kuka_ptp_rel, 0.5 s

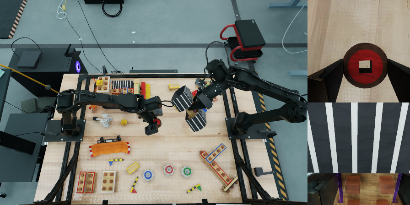R joints -26 63 66 -49 -40 24, 27 -152 288, -36 74 -56, 66 -22 -71, 63. L joints 5 110 80 -34 9 -6, 17 1 105, -9 -46 -89, -98 -12 16, 51. Camera -304 19 1016, 43 -1 -90, -1 -100 0

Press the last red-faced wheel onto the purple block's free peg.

R: PTP_REL {A1 3.57, A2 10.57, A3 0.52, A4 -2.10, A5 -11.77, A6 -17.36}
R: GRIP(22.0)
L: PTP_REL {A1 7.13, A2 -13.86, A3 -8.10, A4 20.40, A5 14.38, A6 -23.10}
L: GRIP(10.5)
